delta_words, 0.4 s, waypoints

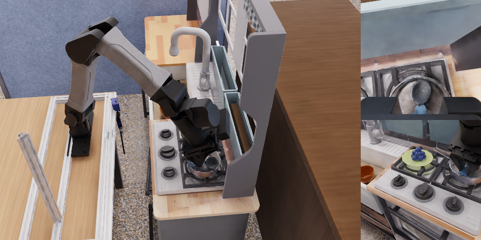R 45 861 726, 47 88 -4, -8 0 -100, 15. Camera 899, -1 69 72, 100 1 0

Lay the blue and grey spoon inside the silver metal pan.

R up 14 near 1 tipaway 0 open 15
